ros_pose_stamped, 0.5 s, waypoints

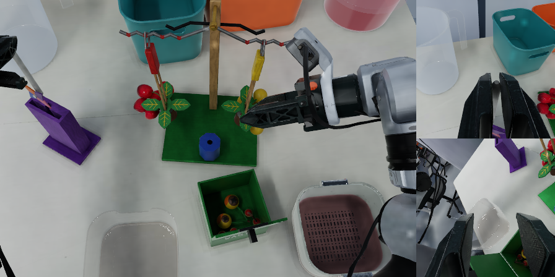R 321 -112 269, 12 90 -43, 65 -40 -65, 39. L 453 212 293, 91 -23 -36, -25 -97 -1, 8. Camera 80 -32 682, 45 -4 -89, -9 -100 0
right_pose: {position: {x: 0.3205, y: -0.1124, z: 0.2689}, orientation: {x: -0.802, y: -0.263, z: -0.235, w: 0.481}}
right_gripper: {position: 0.0387}
left_pose: {position: {x: 0.4527, y: 0.2120, z: 0.2928}, orientation: {x: 0.817, y: -0.103, z: 0.563, w: 0.068}}
left_gripper: {position: 0.0078}

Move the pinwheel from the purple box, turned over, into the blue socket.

right_pose: {position: {x: 0.3208, y: -0.1120, z: 0.2689}, orientation: {x: -0.803, y: -0.264, z: -0.234, w: 0.481}}
right_gripper: {position: 0.0379}
left_pose: {position: {x: 0.4407, y: 0.1938, z: 0.2993}, orientation: {x: 0.788, y: -0.206, z: 0.580, w: 0.000}}
left_gripper: {position: 0.0000}
